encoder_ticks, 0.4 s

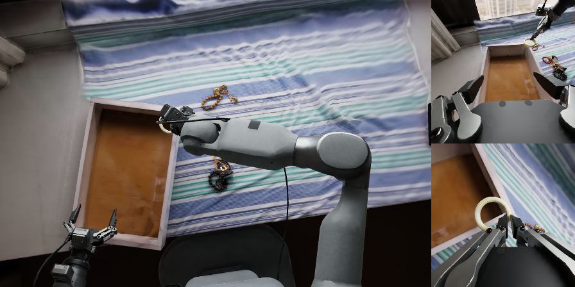R joints 19 71 -77 85 103 -41 31, 551 67 144, 37 21 -91, 73 -66 14, 11. L joints 119 -73 -71 -135 -24 28 35, 298 326 243, 77 -23 -59, -27 -96 1, 100. Camera 337 -35 1328, 8 -1 -100, -15 -99 0
2259,2854,1173,3020,3222,1580,2399,11,3401,1220,1243,513,1773,2369,2444,100

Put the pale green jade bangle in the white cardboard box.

2216,3021,1104,2875,3126,1621,2308,0,3401,1220,1243,513,1773,2369,2444,100
